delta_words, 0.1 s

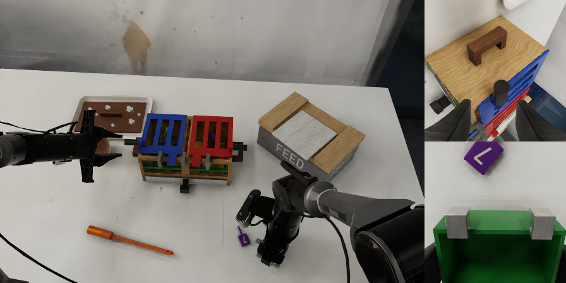R 146 775 345, 1 100 0, 51 0 86, 84. L -234 684 552, 65 58 49, 5 -68 73, 38. Camera 821, 0 77 64, 100 0 0

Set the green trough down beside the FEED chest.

R right 1 up 3 away 23 tipaway 1 cw 12 close 40 L right 0 tipaway 0 open 1
